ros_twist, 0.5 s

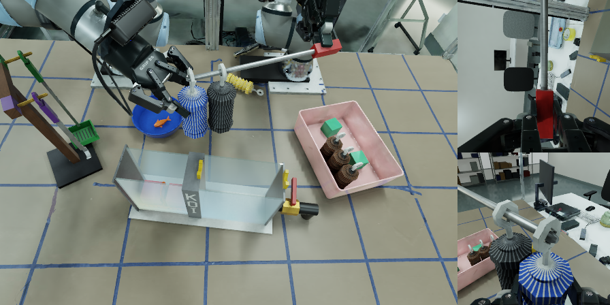R 550 -34 422, 39 79 -47, 90 -44 0, 53. L 459 214 494, 94 10 -34, -33 -11 -94, 21. Camera 874 6 796, -50 7 -87, 2 100 7

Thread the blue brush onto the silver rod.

right_twist: {linear: {x: -0.004, y: 0.011, z: 0.001}, angular: {x: 0.00, y: 0.00, z: 0.00}}
right_gripper: {position: 0.013}
left_twist: {linear: {x: 0.000, y: 0.000, z: 0.000}, angular: {x: 0.00, y: 0.00, z: 0.00}}
left_gripper: {position: 0.000}
